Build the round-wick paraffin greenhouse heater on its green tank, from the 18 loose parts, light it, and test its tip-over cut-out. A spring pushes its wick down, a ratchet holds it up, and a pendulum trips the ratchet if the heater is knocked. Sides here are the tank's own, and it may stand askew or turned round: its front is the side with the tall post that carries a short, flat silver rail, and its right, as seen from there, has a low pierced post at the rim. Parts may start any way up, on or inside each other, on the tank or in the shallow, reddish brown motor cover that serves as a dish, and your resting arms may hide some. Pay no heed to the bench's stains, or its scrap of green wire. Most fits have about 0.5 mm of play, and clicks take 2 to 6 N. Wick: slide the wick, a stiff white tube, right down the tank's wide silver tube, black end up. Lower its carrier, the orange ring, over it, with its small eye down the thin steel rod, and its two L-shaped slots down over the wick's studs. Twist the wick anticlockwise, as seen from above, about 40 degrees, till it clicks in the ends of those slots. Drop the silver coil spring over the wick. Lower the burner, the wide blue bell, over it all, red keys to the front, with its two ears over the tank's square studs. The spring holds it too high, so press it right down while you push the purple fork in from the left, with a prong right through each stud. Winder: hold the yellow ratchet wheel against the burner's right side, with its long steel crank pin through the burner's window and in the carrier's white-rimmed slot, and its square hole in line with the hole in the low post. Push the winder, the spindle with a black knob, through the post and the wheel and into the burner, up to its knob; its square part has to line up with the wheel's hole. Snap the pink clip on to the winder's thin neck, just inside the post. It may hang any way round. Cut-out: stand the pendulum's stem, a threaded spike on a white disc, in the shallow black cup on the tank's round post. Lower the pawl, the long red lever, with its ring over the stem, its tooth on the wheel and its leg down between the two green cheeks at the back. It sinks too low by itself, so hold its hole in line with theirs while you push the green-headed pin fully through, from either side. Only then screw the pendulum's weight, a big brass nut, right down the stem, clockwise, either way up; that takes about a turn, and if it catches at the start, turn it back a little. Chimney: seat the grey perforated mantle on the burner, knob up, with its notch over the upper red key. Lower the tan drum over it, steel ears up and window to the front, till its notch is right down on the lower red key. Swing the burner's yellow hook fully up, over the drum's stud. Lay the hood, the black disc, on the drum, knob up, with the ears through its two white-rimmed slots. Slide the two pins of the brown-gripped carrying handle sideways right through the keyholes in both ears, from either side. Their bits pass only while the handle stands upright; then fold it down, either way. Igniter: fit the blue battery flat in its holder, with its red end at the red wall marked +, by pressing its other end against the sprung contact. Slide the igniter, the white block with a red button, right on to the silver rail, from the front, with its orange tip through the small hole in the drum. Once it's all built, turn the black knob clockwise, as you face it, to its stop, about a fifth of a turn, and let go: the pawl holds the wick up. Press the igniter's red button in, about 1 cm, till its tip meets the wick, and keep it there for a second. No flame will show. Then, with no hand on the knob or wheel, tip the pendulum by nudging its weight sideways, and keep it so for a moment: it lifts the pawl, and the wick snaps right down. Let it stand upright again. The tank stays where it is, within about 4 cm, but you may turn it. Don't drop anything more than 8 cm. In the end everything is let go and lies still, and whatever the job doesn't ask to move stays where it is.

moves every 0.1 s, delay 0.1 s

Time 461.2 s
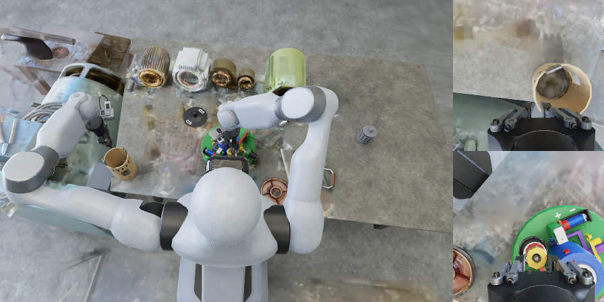C562 R510787399499600502422498562037e565649361 L377780399500600500520500402016e372677317

R498499498498456500490
R496499498498455500490
R498501499499455499490e516513506
R498501500500455500490e523518508
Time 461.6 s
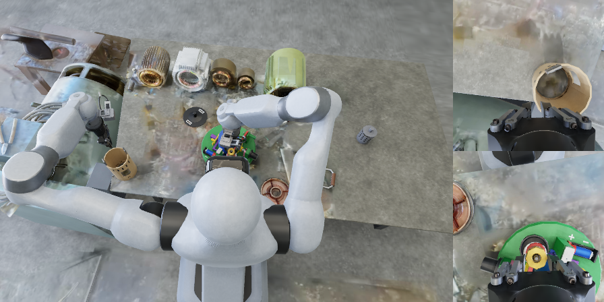C562 R510787397501600500400501498037e569651363 L377780399500600500520500402016e372677317

R496501497499475501490
R495500496499495501490
R496500496
R496500497
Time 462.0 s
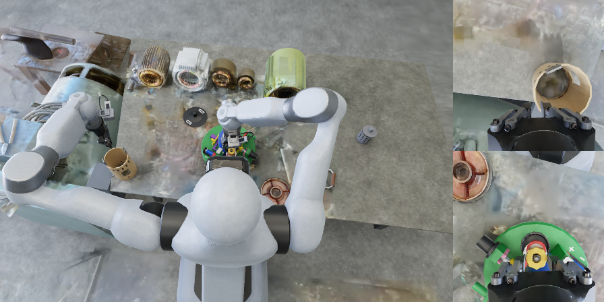C562 R510787397501600500403501477037e573654364 L377780399500600500520500402016e372677317

R500500500500500500490
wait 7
R500500500500520501490
R500500500501540501490
R500499502501545501490e511512505
R501499504502545501490e518517506
